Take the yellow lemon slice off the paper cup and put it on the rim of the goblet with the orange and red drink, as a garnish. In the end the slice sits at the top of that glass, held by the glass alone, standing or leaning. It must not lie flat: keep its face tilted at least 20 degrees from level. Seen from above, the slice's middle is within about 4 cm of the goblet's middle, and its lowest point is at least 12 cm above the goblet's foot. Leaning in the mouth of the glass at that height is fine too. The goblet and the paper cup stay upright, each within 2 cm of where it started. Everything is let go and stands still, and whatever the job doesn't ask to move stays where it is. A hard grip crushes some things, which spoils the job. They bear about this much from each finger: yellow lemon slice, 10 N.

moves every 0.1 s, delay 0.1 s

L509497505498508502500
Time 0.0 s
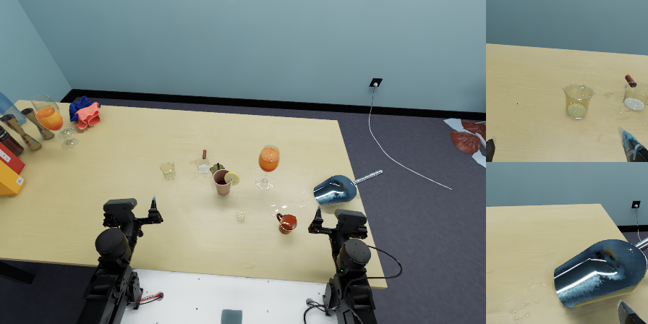C550 R578671345506511599599510493088 L423668349496511599600493504088

L518494511496516503500
L526487514497521504500
L528484514498523505500
L527486514498522506500
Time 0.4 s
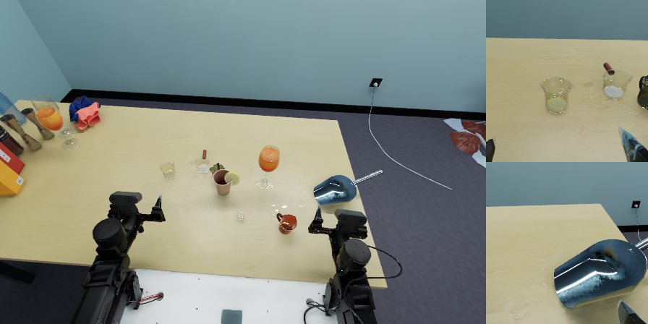C550 R578671345506511599599510493088 L430668354517520596599496484088

L527488514498522506500
L527489514498522505493
L526490513498522505493
L526492513498523505491
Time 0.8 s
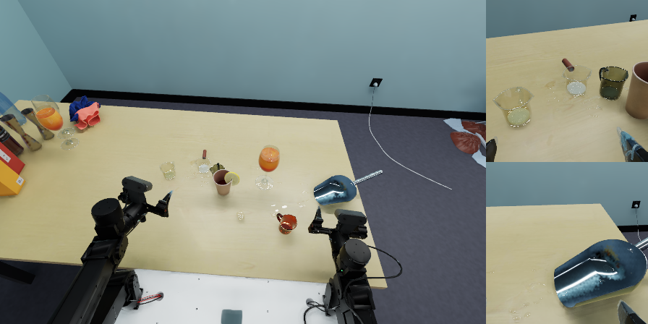C550 R578671345506511599599510493088 L440665359541528587591498458082

L526493513497523505494
L526495512496522505492
L526497511496522505494
L526499510496522505492
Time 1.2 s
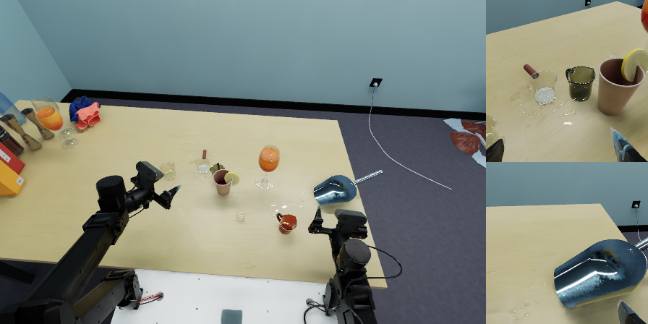C550 R578671345506511599599510493088 L449664365561536571576499435073

L527500509496523505494
L526501509496523505492
L526502508495523504494
L526502507495523504492
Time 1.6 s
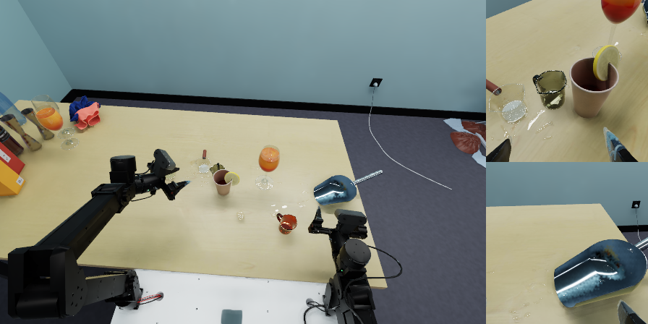C550 R578671345506511599599510493088 L458664371575544549555498417064

L526503507495523504494
L525504506494523504491
L524504505494522503494
L524504504494522503492
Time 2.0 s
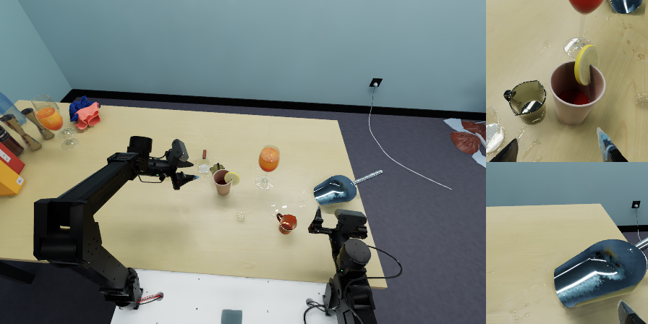C550 R578671345506511599599510493088 L467667376582552524531495405054

L524504504494523502494
L515502499495515501500
L513501497495513500495
L514499501496513500500
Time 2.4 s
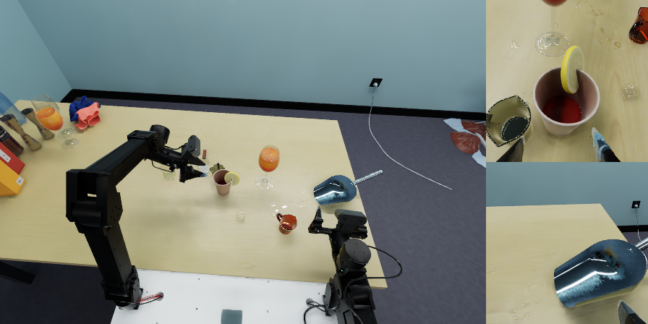C550 R578671345506511599599510493088 L473669380582557504511490401047

L515501501495514500500
L510499496496509500500
L508498496497507500500
L507498499497507500500
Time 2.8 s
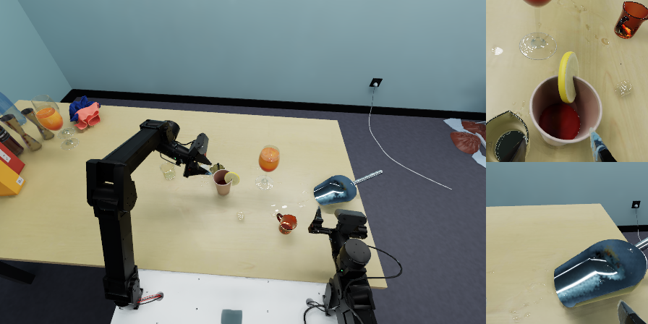C550 R578671345506511599599510493088 L477670381581558491499487401045

L507501499496507500500
L506501497496507501500
L506499498497507501500
L506499498497507500500
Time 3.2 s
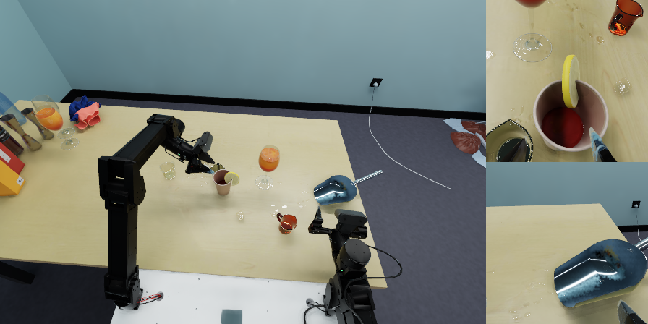C550 R578671345506511599599510493088 L480671383579559483490485402045

L505500496497505500500
L502499495497503500500
L501496496
L500496496
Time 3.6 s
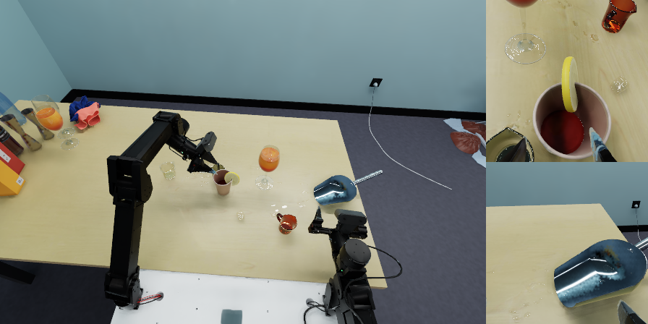C550 R578671345506511599599510493088 L481672383578559479486483402045

L500497496
L500497496
L500497497
L501497498
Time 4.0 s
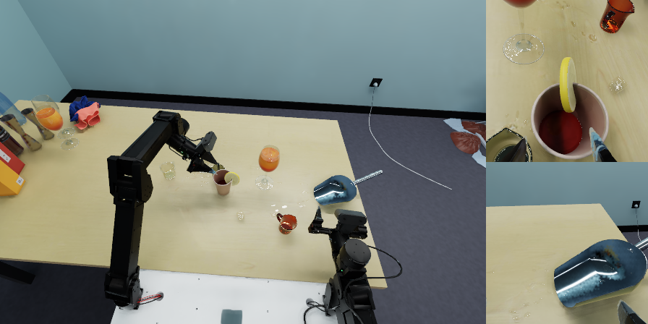C550 R578671345506511599599510493088 L481672383578559478485482403045

L501498499
L501498500
L501498500
L501498500
hold
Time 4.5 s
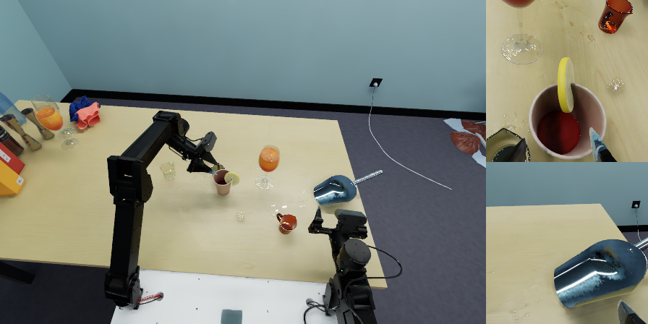C550 R578671345506511599599510493088 L481671382578559477485482403045

hold
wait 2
L509500497
L517500495
L523501494499501500490
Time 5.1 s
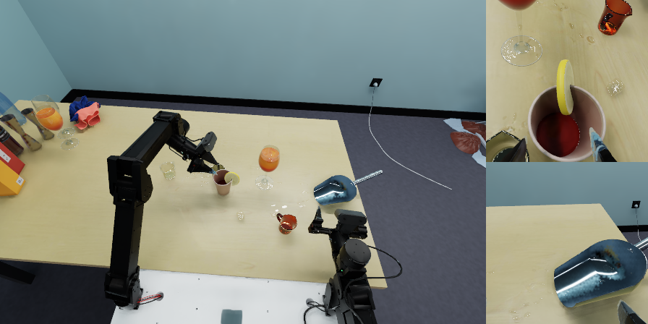C550 R578671345506511599599510493088 L483671381578558477485482403045

L524503494499501500490
L520506495499500500491
L517507496499500500495
L513506498
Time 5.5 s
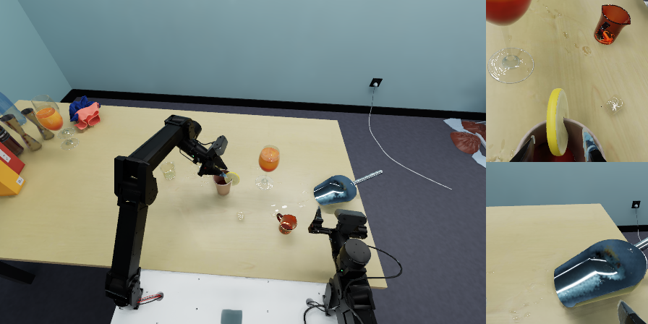C550 R578671345506511599599510493088 L492673379577558475483481403033

L511505498
L508504499
L506503500
L503501500501499500475
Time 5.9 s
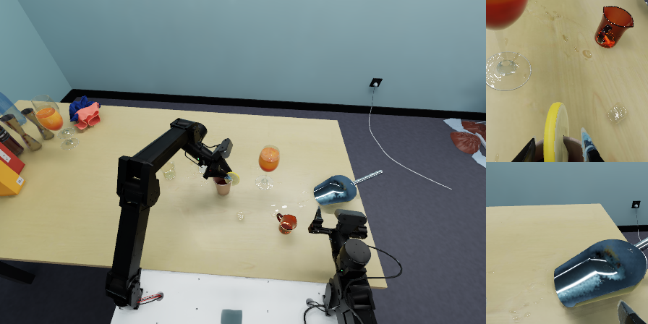C550 R578671345506511599599510493088 L495675378577558474482481404032

L501500500501499500475
L501499501501499500487
hold
hold
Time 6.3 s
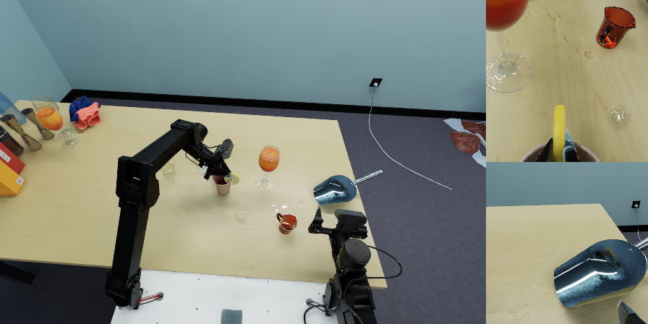C550 R578671345506511599599510493088 L496675378578558475483481403007

hold
L500496501
L501492502
L501487502
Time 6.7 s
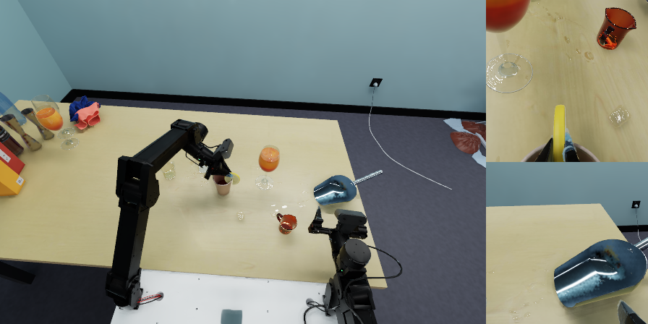C550 R578671345506511599599510493088 L496674378578558476483482403007

L501487502
L502486502
L503485503
L505483503
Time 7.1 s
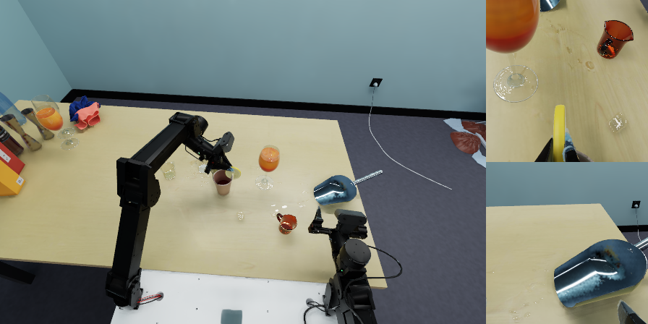C550 R578671345506511599599510493088 L497666380578558477483484403007

L506483502497500502500
L504492500497500502500
L500502498497500502500
L499505500
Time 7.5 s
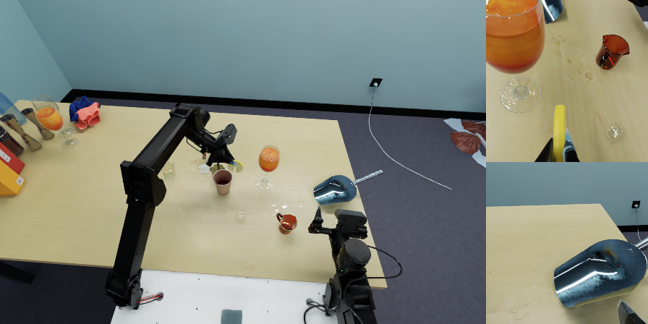C550 R578671345506511599599510493088 L499661380578558475483482403007

L499505501
L498504501
L499504501
L499504501
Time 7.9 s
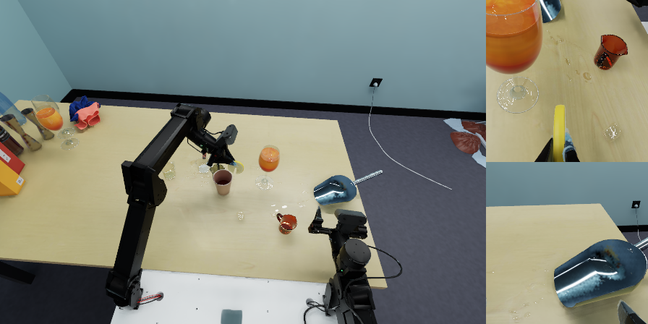C550 R578671345506511599599510493088 L499661380578558475483481403007

L499503501
L499501501
hold
hold
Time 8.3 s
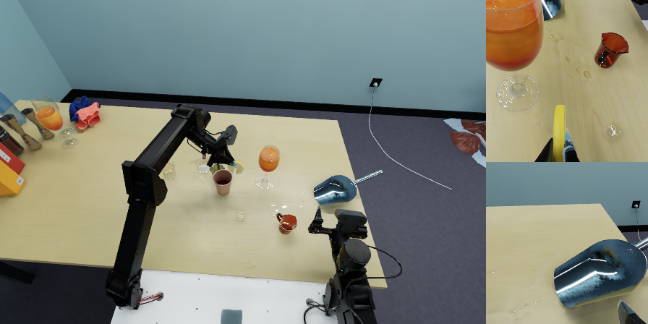C550 R578671345506511599599510493088 L499662380577558475483481403007

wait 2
L505487503500492500500
L511474506499485499500
L517462509500481498500
L521460509500480498500
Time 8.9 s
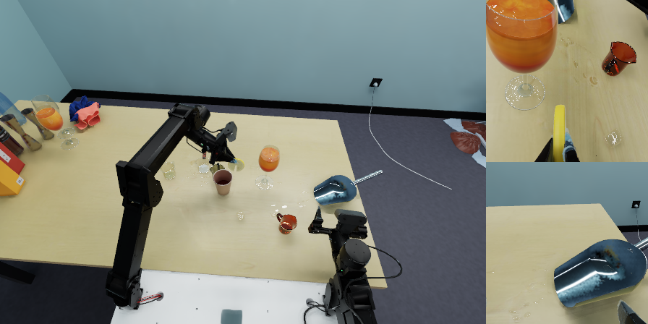C550 R578671345506511599599510493088 L501655382580558486498480402007

L523466511498479499500
L524468514498479499500
L527472515499479498500
L529474516499478498500
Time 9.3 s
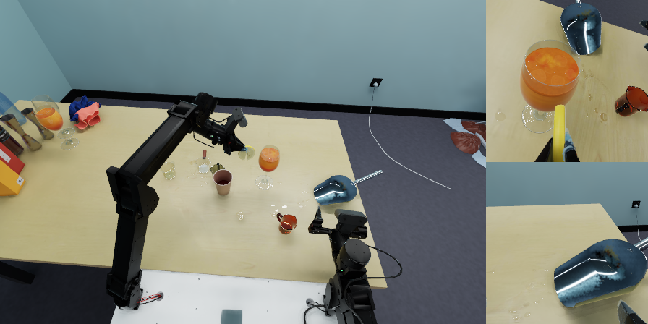C550 R578671345506511599599510493088 L510645386581559505523477405007

L524480514500484498500
L517487511501491498500
L511496510501494499500
L509499509501496500500
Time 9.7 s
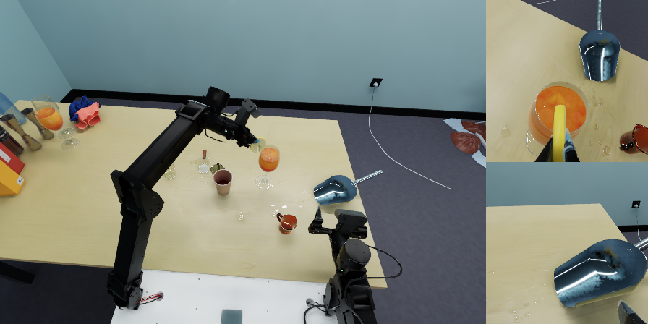C550 R578671345506511599599510493088 L517641389580558516536475410007

L509496507502497499500
L509495505502498499500
L509496505502497499500
L508497505502497500500
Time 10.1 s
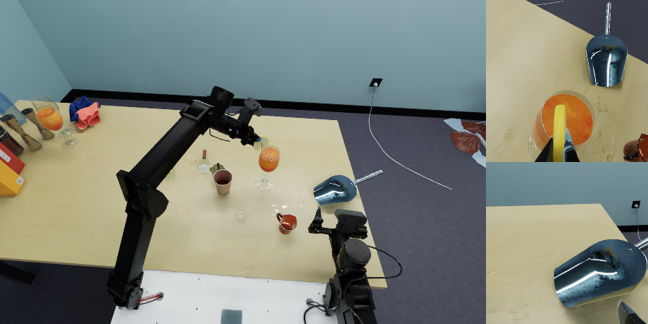C550 R578671345506511599599510493088 L520640391579558518539475411007

L506496505
L503497503
L501498502
L501497502
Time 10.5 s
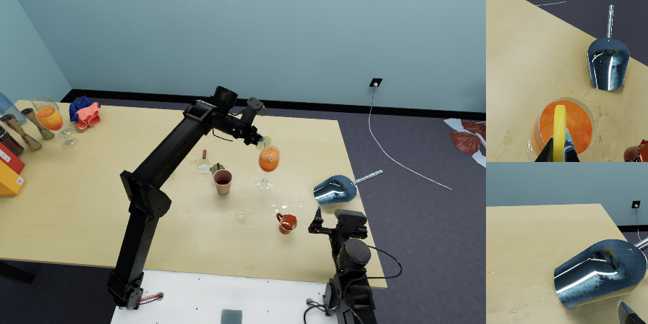C550 R578671345506511599599510493088 L522640391579559519540476412007

L501497502
L501497502
L501497502
L502497502
L501498501
hold
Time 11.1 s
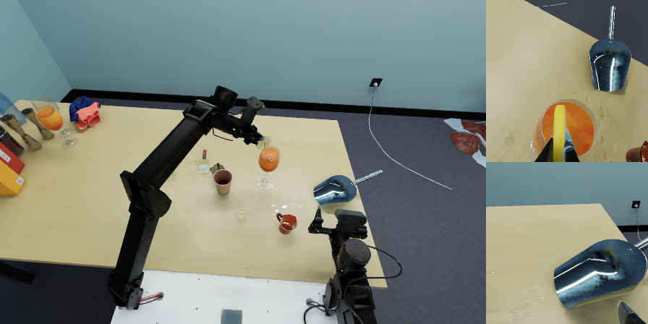C550 R578671345506511599599510493088 L522639392579558521540477411007

hold
hold
hold
L500502495
L499504491
